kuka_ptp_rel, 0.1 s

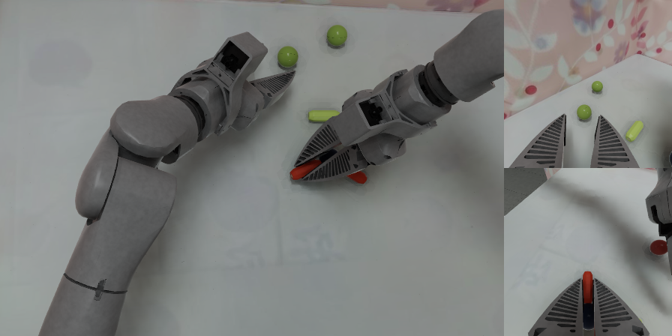R joints 7 -42 -79 -79 14 -6 68, 466 -43 29, -18 50 -85, 94 34 0, 16. L joints 36 17 21 -95 -1 46 -34, 630 0 56, 55 -57 -62, -72 -69 0, 56. Camera 285 132 799, 23 -11 -97, -8 -99 9

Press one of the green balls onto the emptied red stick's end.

R: GRIP(0.0)
L: PTP_REL {A1 -0.03, A2 -0.35, A3 0.05, A4 0.22, A5 0.09, A6 -0.05, A7 0.28}
L: GRIP(56.5)
